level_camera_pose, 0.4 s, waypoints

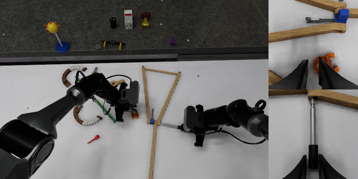R 196 694 208, -50 86 10, 19 0 98, 12. L -4 675 285, 58 82 -1, -9 5 -100, 14. Camera 710, 0 88 48, 100 0 0
R549674302450586510519500598012 L499669321558582499491505400014

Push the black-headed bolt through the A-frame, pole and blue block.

R549674302450586510519500598000 L501655319564577497488506401014
